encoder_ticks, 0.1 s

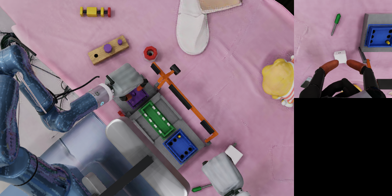R joints 64 -67 -21 -71 -121 69 10, 353 -169 139, 27 -1 -96, 3 100 -1, 18, tips 28 106 111, 23 120 137, 4 69 73, -14 77 68, -33 79 67. L joints -33 -96 -9 -106 36 75 52, 339 181 53, 0 -26 -97, 100 -3 1, 25, tips -18 95 116, -2 118 148, 7 71 81, 25 77 72, 45 80 77. Camera 223 -9 1374, 10 11 -99, 74 -67 0
2773,1290,1807,1246,668,2833,2166,18,28,106,111,23,120,137,4,69,73,-14,77,68,-33,79,67,1670,959,1947,837,2458,2902,2637,25,-18,95,116,-2,118,148,7,71,81,25,77,72,45,80,77

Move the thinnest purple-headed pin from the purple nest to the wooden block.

2773,1290,1807,1246,668,2833,2166,24,28,106,110,23,120,137,4,69,73,-14,77,67,-33,79,67,1671,952,1949,847,2457,2897,2634,12,-18,97,113,-2,114,147,7,71,81,25,77,72,45,80,77
